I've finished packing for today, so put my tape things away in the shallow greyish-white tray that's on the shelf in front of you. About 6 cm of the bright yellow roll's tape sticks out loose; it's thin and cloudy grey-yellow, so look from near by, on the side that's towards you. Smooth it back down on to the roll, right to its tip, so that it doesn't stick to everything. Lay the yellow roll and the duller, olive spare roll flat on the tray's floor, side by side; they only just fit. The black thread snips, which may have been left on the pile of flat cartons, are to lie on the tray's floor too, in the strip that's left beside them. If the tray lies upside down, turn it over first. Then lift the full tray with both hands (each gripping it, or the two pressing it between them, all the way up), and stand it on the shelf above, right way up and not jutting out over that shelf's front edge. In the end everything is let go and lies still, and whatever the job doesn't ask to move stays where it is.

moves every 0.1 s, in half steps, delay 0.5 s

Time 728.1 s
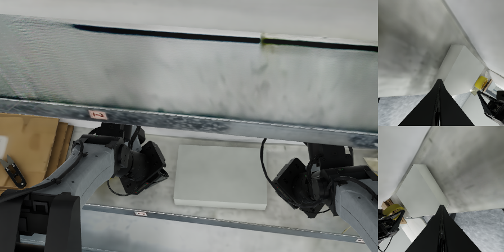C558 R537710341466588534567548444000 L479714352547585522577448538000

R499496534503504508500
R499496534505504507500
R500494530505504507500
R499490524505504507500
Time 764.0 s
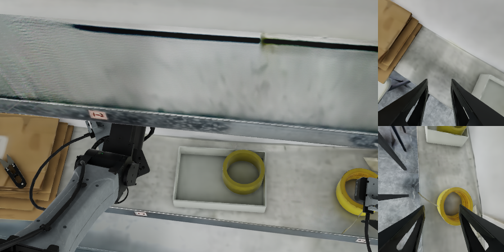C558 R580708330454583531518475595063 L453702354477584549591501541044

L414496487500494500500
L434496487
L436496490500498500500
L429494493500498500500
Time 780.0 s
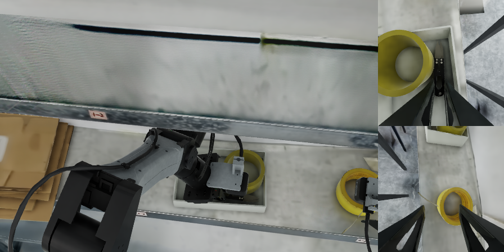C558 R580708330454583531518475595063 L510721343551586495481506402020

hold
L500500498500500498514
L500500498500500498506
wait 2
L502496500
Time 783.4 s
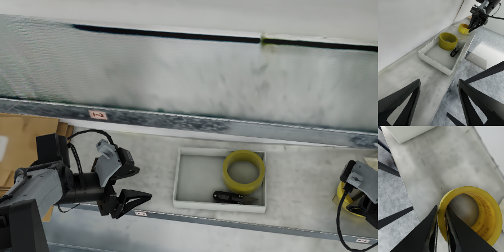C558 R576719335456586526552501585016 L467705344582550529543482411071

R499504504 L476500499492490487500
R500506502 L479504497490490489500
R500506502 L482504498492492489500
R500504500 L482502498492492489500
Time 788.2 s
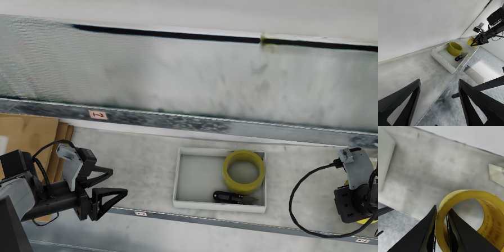C558 R571715337484591539596505528019 L455703344582539541554468422071

R414498477501482506490
R444496487503490506490
R446494487503490504490
R437496482503488504490
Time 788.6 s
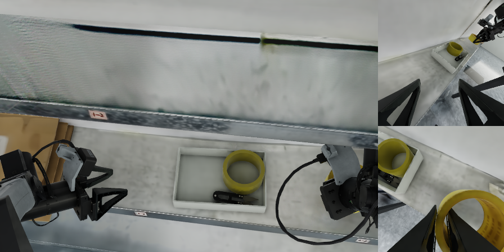C558 R560706338479587544592502540019 L455703344582539541554468422071

R418496479503484504490
R446498487500490502490
R450498488500492502490
R442498486502490502490
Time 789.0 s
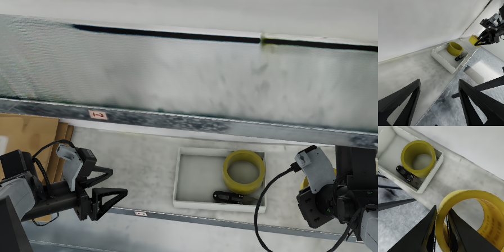C558 R548706334473586543587503548019 L455703344582539541554468422071

R423496482504486501490
R418494489502484502490
R419494499502484502490
R418492509504484501490
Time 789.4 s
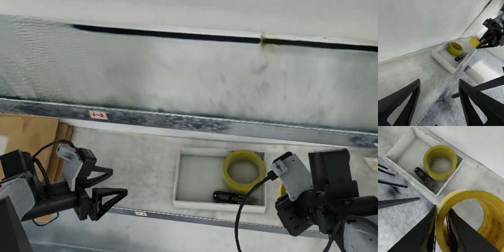C558 R537705331468585541583504556019 L455703344582539541554468422071

R444492520504490501490
R443492530504488501490
R432492537504484501490
R412492540504478503490
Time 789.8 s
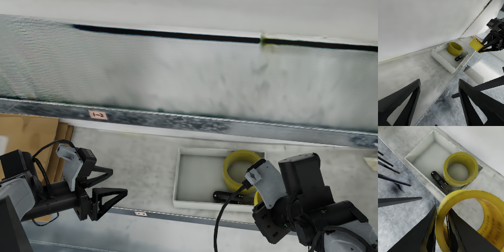C558 R524704327463584539576504564019 L455703344582539541554468422071

R432494533504482503490
R437492543504482503490
R436492553503482504490
R431492558503480504490
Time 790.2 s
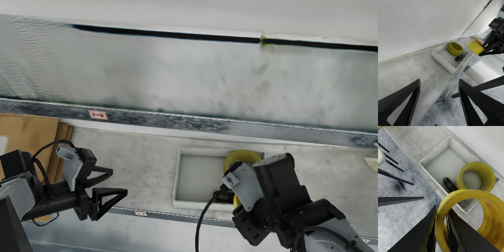C558 R514704327459584536571504571019 L455703344582539541554468422071

R440496546502480502490
R458500530502484502490
R463500525503484504490
R465500525503484504490
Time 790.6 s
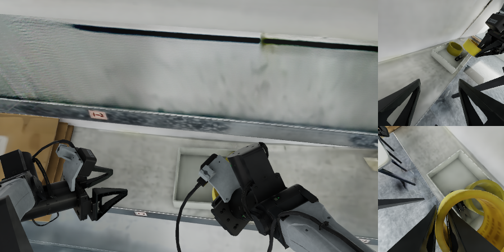C558 R504704332456583534565503576019 L455703344582539541554468422071

R464500529503486504490
R465500525503486504490
R468502520502488502490
R470502518502488502490
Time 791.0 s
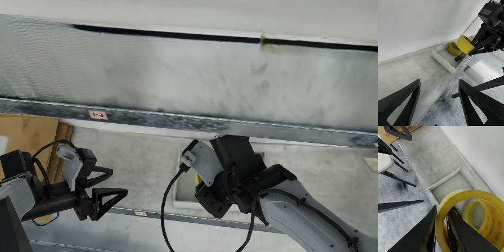C558 R497703339453582533560503580019 L455703344582539541554468422071

R472502520502488502490
R472504520502488502490
R474504518500488502490
R480504513500490502490
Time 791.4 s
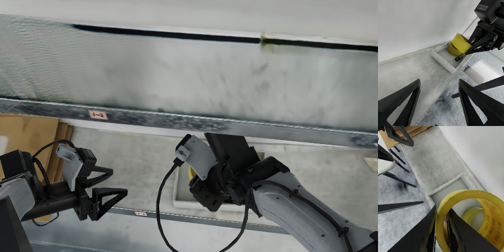C558 R494703342451581532557503582019 L455703344582539541554468422071

R481504509500492502490
R485504508500492502490
R485504508500492502490
R485504508500492502490
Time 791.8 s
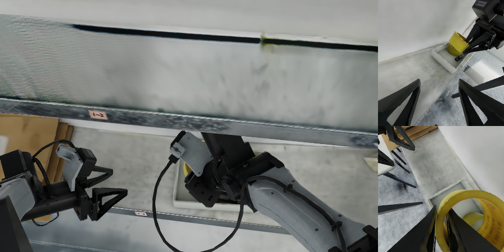C558 R491702344449580532555502583019 L455703344582539541554468422071

R485504508500494502490
R489504506
R492502503
R494500503
hold
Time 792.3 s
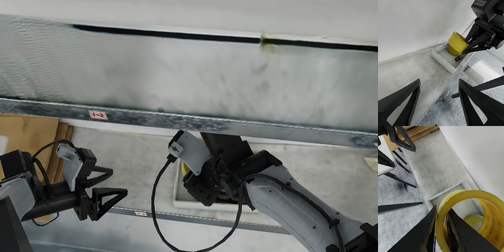C558 R490702344449580531554502584019 L455703344582539541554468422071

hold
hold
hold
R502504500498500498490
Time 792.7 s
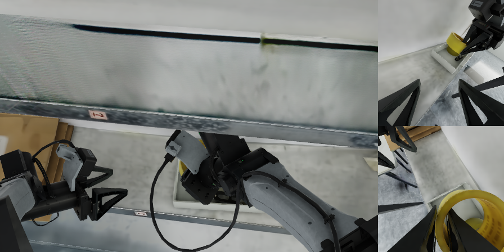C558 R489703345447580530552502585019 L455703344582539541554468422071

R502510498493500495490
R501512496493500495490
R500516498493500495490
R500516498491500495490
R500516500491500495490
R500516500491500495490
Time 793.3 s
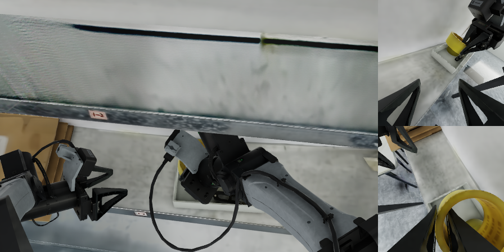C558 R489703345447580529552503586019 L455703344582539541554468422071

R498516498491500495490
R498514498494500497490
R498516498491500495490
R500518498491500495490
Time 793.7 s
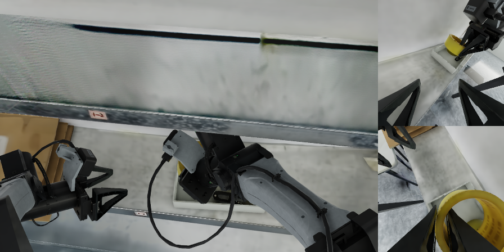C558 R488705345449582526551505586019 L455703344582539541554468422071

R500516498491500495490
R498512500494500497490
R496508503
R496504503
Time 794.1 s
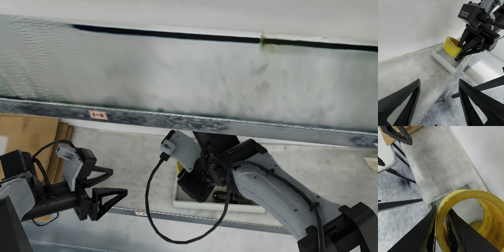C558 R488707346451584522551507586019 L455703344582539541554468422071

R500504498
R503510494
R505516491
R509520489
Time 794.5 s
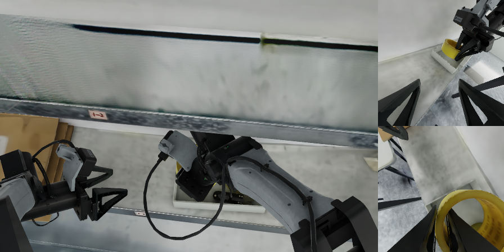C558 R487709346452586520551509585019 L455703344582539541554468422071

R508526485494500497490
R512530482491500495490
R516534484491502495490
R518536485493502495490
